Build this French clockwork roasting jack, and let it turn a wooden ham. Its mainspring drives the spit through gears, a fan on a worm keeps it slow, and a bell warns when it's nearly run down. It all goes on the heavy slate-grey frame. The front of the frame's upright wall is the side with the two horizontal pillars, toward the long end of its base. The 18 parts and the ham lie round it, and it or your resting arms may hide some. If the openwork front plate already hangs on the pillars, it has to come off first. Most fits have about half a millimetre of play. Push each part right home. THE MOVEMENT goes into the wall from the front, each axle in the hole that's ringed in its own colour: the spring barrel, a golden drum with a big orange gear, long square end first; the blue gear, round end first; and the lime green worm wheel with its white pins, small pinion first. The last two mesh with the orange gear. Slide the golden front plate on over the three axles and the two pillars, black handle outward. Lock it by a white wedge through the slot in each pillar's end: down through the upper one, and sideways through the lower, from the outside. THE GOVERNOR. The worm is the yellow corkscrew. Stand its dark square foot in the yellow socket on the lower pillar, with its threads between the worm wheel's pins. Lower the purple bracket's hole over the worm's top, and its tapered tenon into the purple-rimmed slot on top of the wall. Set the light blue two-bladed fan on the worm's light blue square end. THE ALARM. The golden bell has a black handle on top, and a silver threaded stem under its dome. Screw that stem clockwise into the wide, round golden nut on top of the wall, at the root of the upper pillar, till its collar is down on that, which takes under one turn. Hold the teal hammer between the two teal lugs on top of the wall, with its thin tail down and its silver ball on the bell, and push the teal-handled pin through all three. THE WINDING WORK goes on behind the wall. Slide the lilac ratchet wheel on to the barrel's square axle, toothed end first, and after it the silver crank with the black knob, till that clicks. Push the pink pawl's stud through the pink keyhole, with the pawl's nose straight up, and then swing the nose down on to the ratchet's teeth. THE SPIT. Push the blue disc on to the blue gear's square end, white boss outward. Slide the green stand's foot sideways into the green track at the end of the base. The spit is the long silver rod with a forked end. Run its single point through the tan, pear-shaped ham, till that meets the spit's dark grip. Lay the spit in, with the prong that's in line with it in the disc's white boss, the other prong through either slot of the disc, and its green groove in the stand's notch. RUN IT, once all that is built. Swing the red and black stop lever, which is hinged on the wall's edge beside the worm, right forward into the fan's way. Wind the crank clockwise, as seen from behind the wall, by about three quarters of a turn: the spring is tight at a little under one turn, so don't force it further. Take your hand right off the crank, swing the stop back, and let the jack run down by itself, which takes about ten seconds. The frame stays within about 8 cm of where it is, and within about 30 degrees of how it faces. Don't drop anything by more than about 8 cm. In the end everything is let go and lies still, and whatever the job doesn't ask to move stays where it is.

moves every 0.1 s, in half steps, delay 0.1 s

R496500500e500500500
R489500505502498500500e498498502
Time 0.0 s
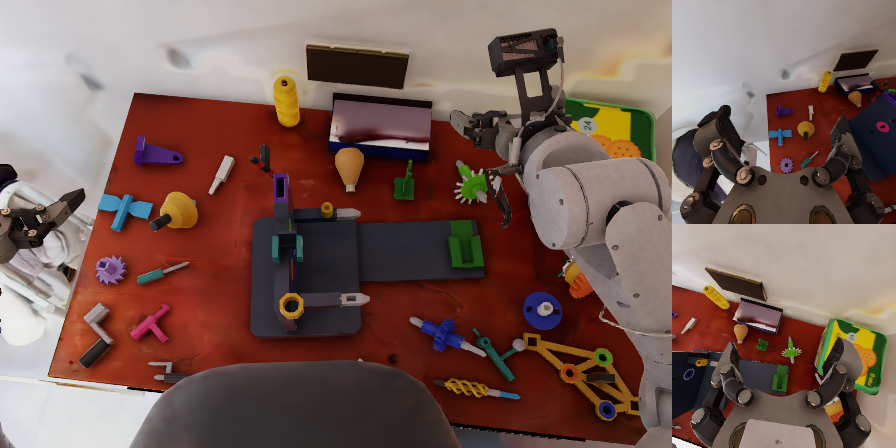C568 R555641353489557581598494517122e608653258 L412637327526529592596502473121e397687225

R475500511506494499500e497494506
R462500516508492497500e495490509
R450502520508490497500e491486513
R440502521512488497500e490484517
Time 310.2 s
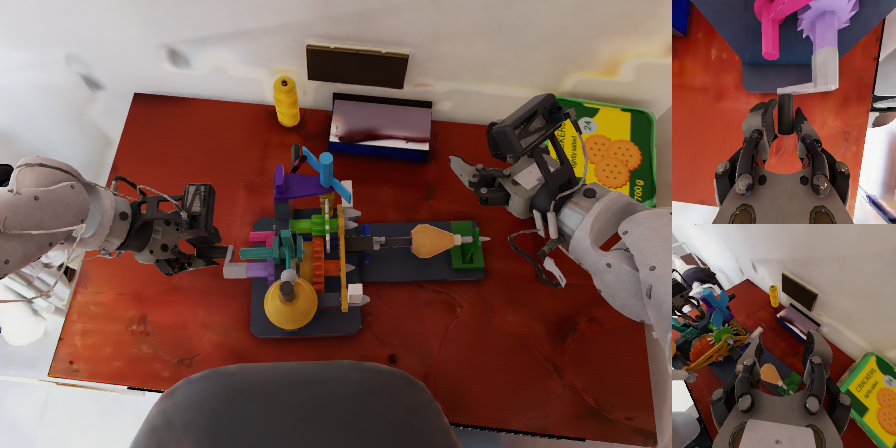C568 R544639336443537573578498562059e573565231 L456685312564577499502497400021e408582259

L501470510
L501470508
L502470504
L502472500e517482490
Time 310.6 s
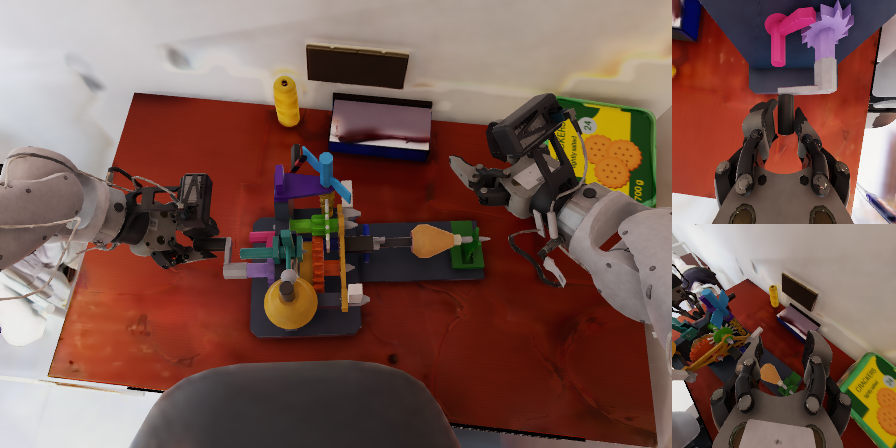C568 R544639336443537573578498562059e573565231 L456681314564577500502498400021e409580258

L502474498e519482492
L502476496
L501476494
L501476492
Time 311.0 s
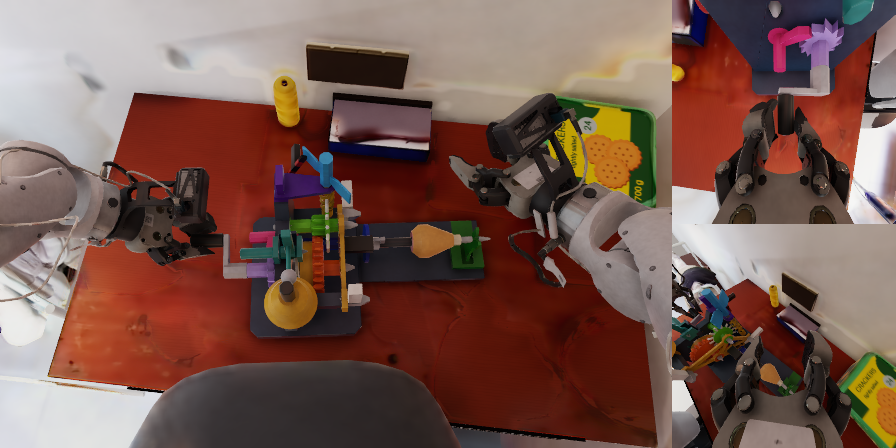C568 R544639336443537573578498562059e573565231 L456677314564577500502499400021e411578256

L503478490
L502480486e515482486
L502480486e519482488
L502482484
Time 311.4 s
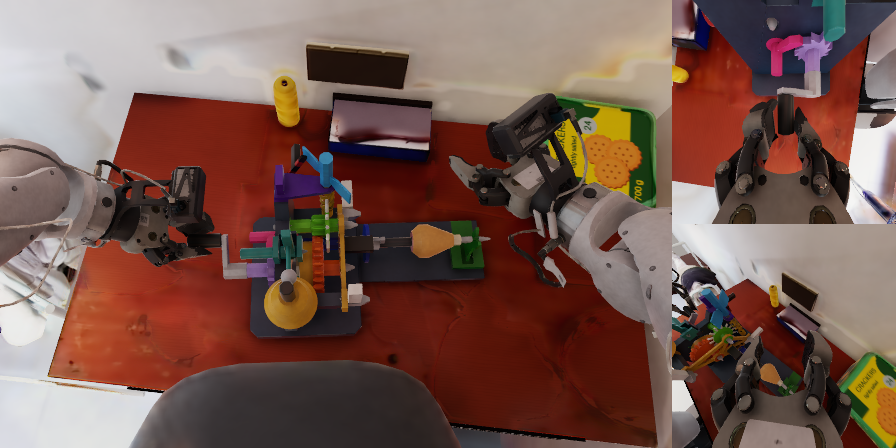C568 R544639336443537573578498562059e573565231 L456673312564577501502499400021e412575254

L502484482
L502486480
L502488478
L501488476e515484486
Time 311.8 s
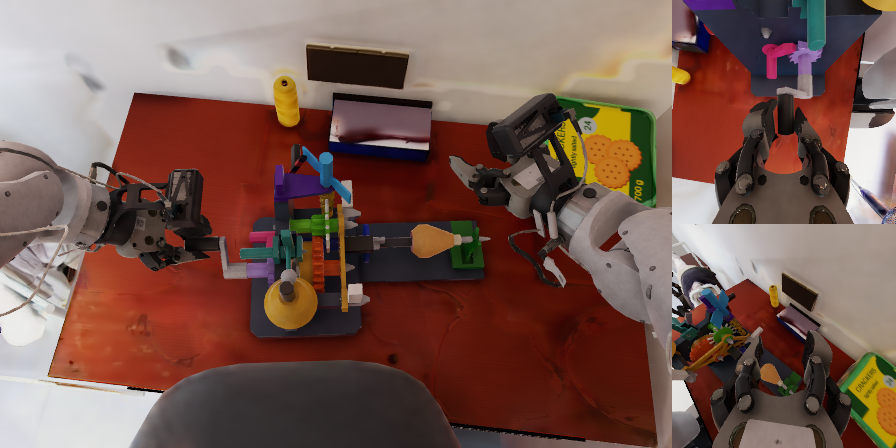C568 R544639336443537573578498562059e573565231 L456671310564577501502499400021e413572251

L501490476e519484488
L501494476
L501496476
L501496474
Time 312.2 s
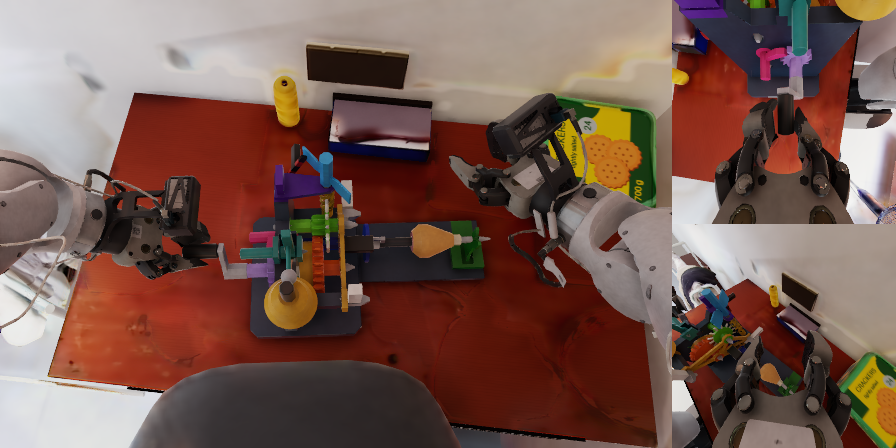C568 R544639336443537573578498562059e573565231 L456669306564576501503500400021e415570248

L501498474
L501502472
L501504472e515490492
L503506470e519490494
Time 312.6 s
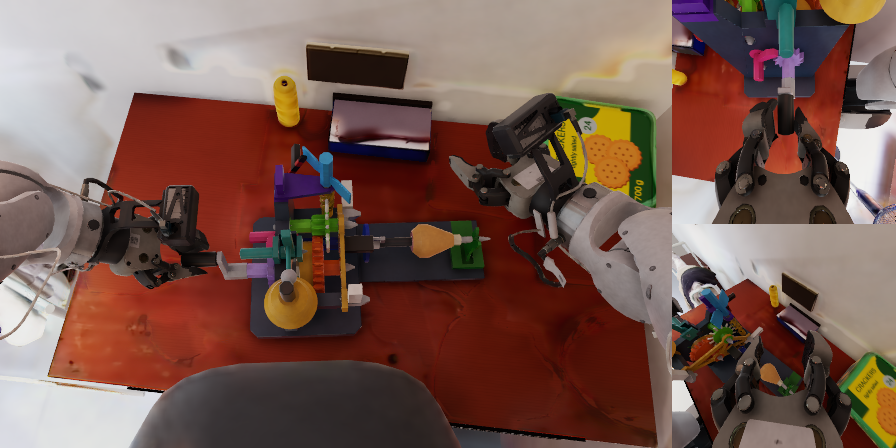C568 R544639336443537573578498562059e573565231 L456668303565576502503500400021e415568245

L501508470
L501510470
L501514468
L502516468
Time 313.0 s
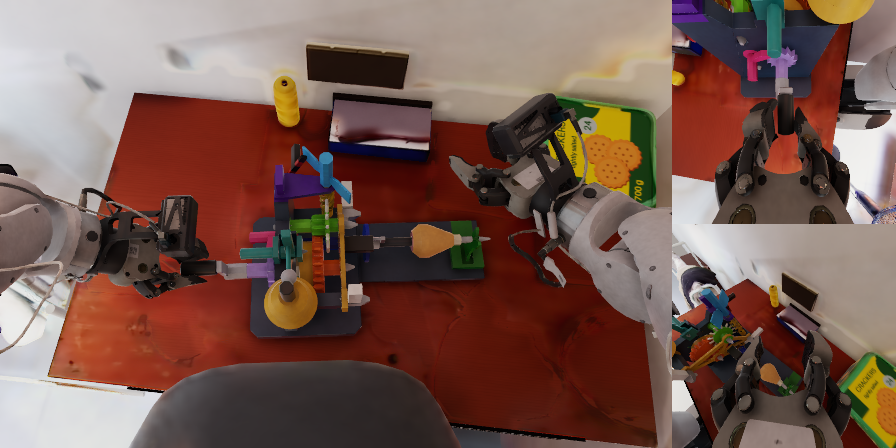C568 R544639336443537573578498562059e573565231 L457669300565576503503501400021e417567244

L502518468
L501516472494502501490
L501518472494502501490e513500507
L501520472494502501490e515500508
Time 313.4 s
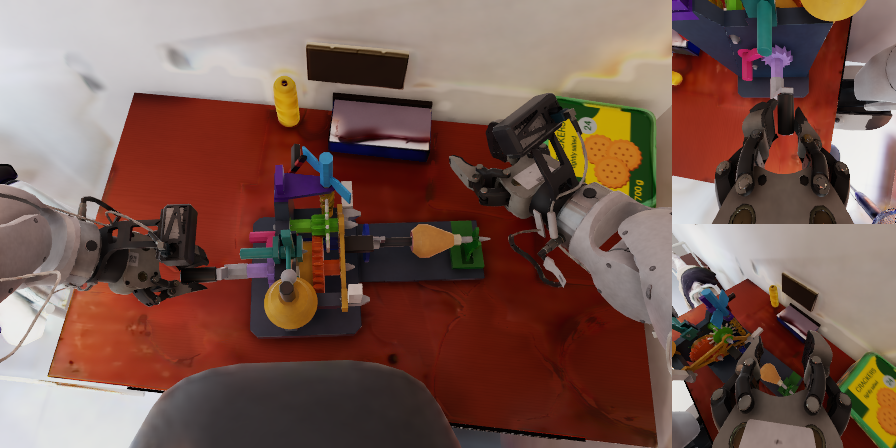C568 R544639336443537573578498562059e573565231 L457669298565576503503502400021e417566243

L501524470492502501490
L501524470492502501490
L501524474494502501490
L501520476494502503490
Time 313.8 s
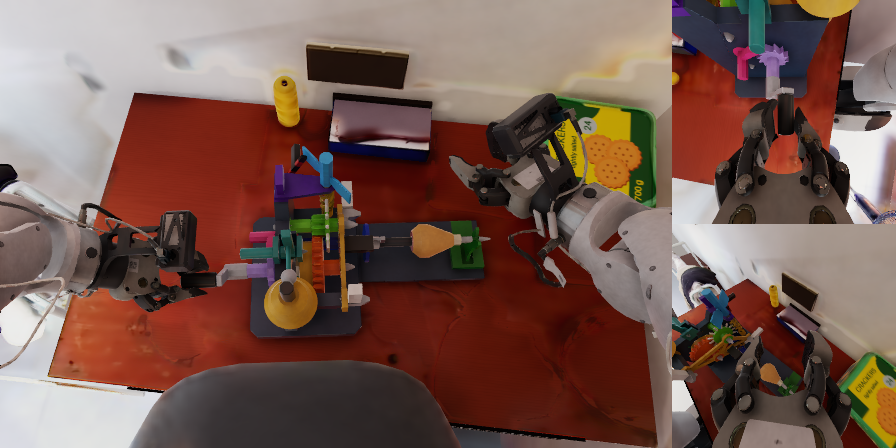C568 R544639336443537573578498562059e573565231 L457670296566575503504501400021e419566243

L502518480494502503490
L502516482494502503490
L502514484
L500514486
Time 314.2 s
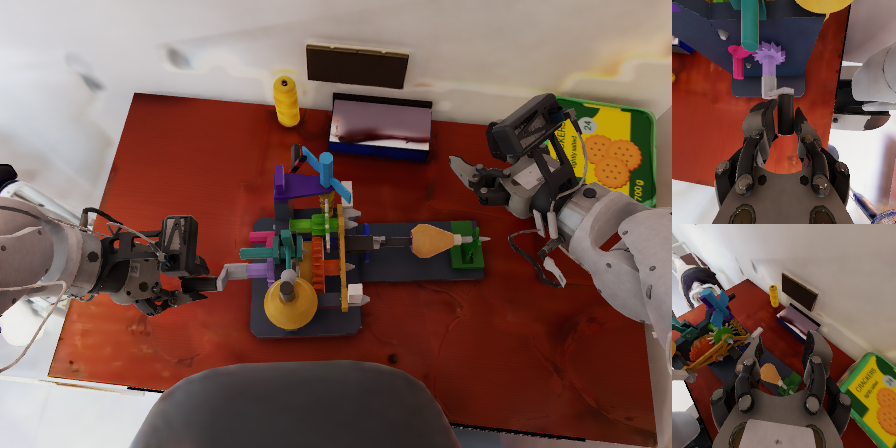C568 R544639336443537573578498562059e573565231 L457671295565576503503501400021e419566243

L500512486
L500512486
L500512486
L501506492
L502500498
L502498500
L503496506
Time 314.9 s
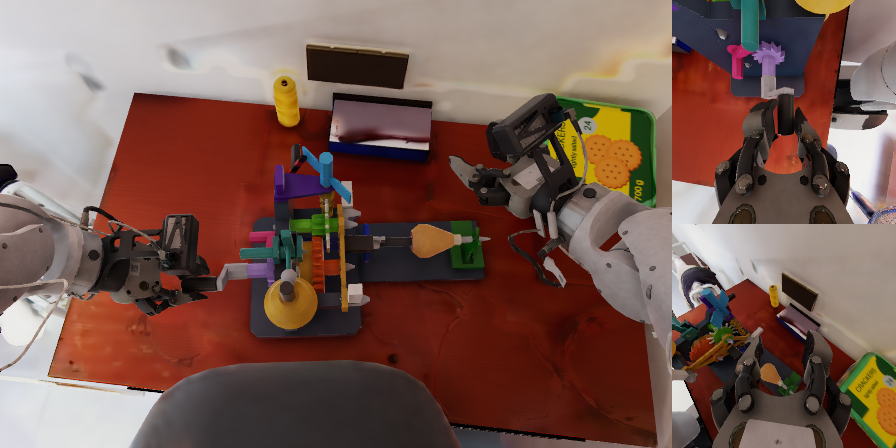C568 R544639336443537573578498562059e573565231 L457671295565576502503499400021e419566243

L501496508
L501496510
L501498510
L501498510
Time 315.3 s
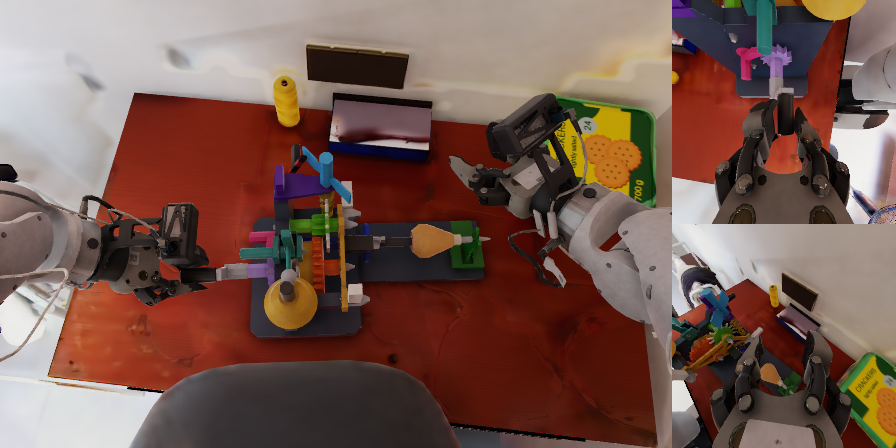C568 R544639336443537573578498562059e573565231 L457669299565576502503500400021e420566244

L501500508e518504514
L502500502e520502514
L502502502
L500502504
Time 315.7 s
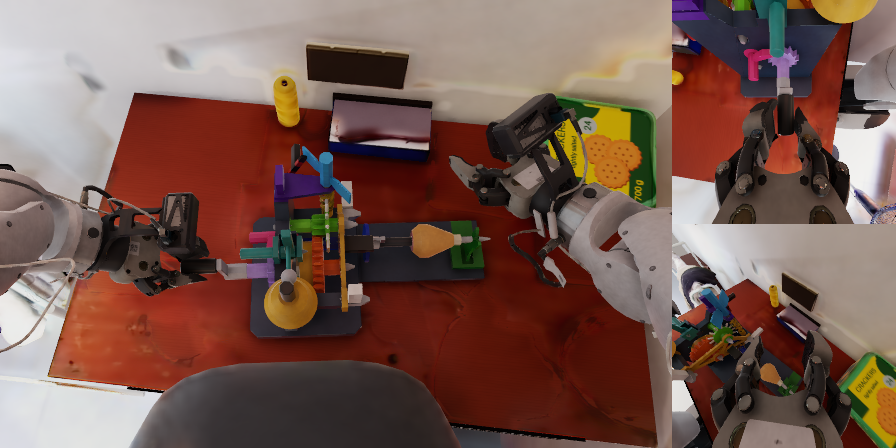C568 R544639336443537573578498562059e573565231 L456669301564576502503500400021e422567246

L501502506
L500502504
hold
L502502498e511502507
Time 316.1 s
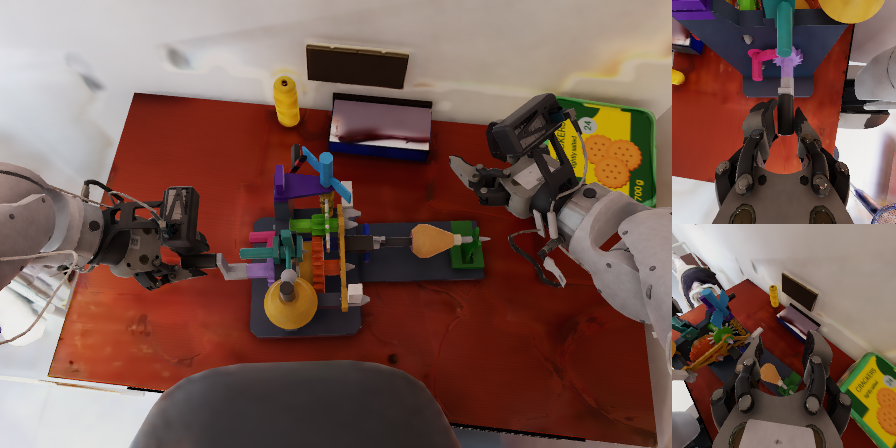C568 R544639336443537573578498562059e573565231 L456669303565576501503499400021e422567247

L502502498e511502507
L502502496
L502502496
L502502496
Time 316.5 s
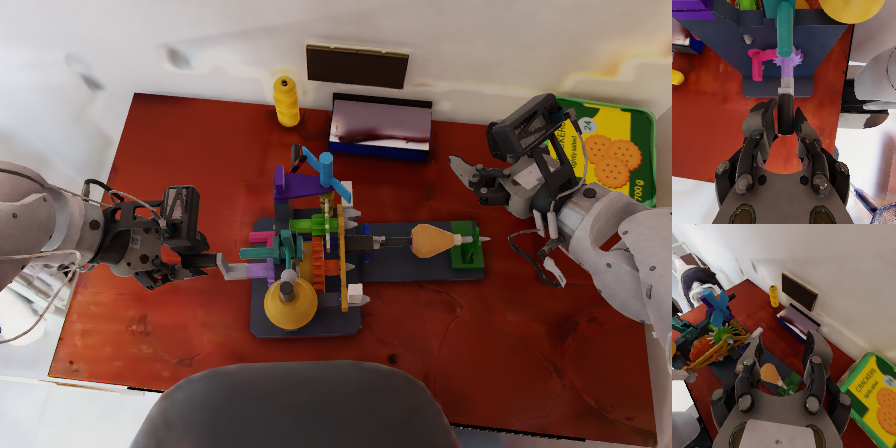C568 R544639336443537573578498562059e573565231 L456669303564576501503499400021e423567248

L502502496
L502502496
L502502498
L500500500
L500500500500500500522
L500500500500500500522
L494492499500500500518
L486484500e507494493
L475466507504502500500e501492488
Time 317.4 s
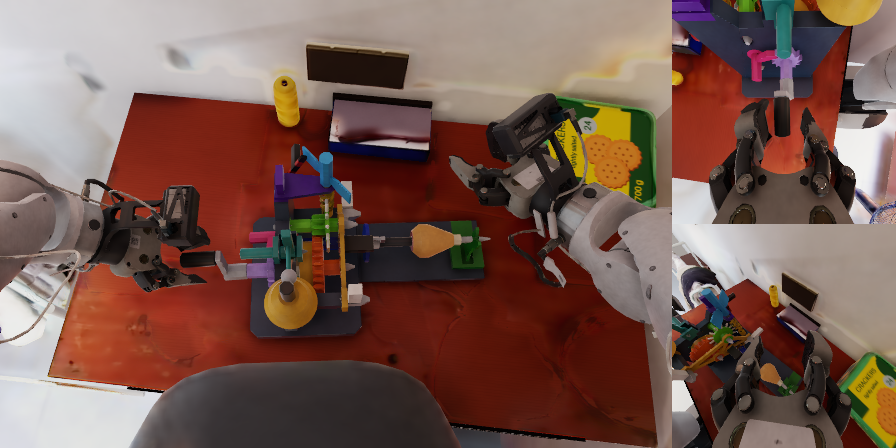C568 R544639336443537573578498562059e573565231 L456668303565576500503498400041e423567248

L465456512506504499500
L486452538513510495500
L510456559521518492500
L527462563523520489493e497518528
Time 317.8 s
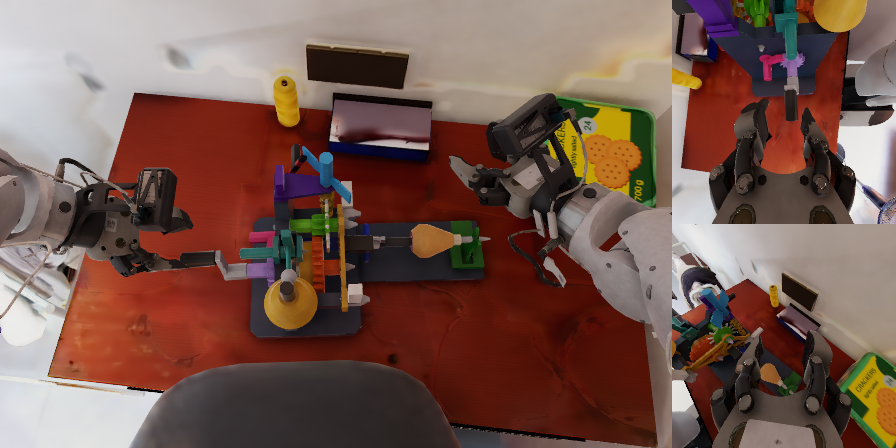C568 R544639336443537573578498562059e573565231 L453659307567574501497505400041e421567246

L529468561523520489493e504520534
L519480546515516494495
L521480546517516492495
L526476555523520491500
